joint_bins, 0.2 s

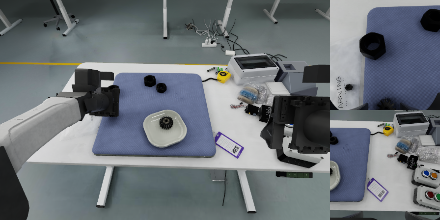R joints 1 75 79 -46 0 0, 343 -244 223, 75 1 -66, 1 -100 0, 74. L joints -1 121 94 -19 0 0, 539 243 46, 70 -1 -72, -2 -100 -1, 55. Camera 141 8 548, 64 3 -77, 4 -100 -1

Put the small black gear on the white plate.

128 128 128 128 128 128 254 128 129 130 126 129 127 45
